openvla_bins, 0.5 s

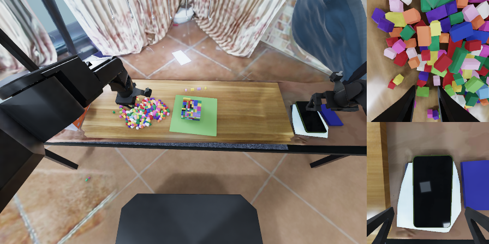R 558 -57 660, -1 26 97, 100 2 0, 100. L -230 -79 735, 2 46 89, -4 89 -46, 31. Base. Camera 612, 0 -50 -87

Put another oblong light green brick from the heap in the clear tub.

128 128 128 128 128 128 255 128 126 129 130 127 129 68 128 128 128
